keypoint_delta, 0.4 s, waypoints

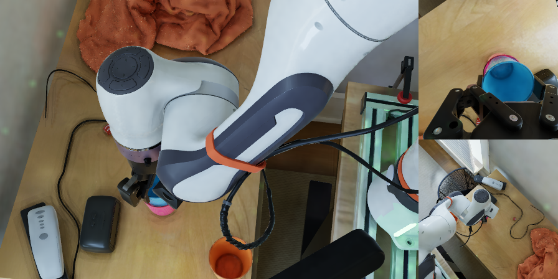R -90 846 332, 3 100 -2, -60 0 -80, 77. Camera 967, 0 90 44, 100 0 0

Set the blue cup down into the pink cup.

R502509500502500514488501496
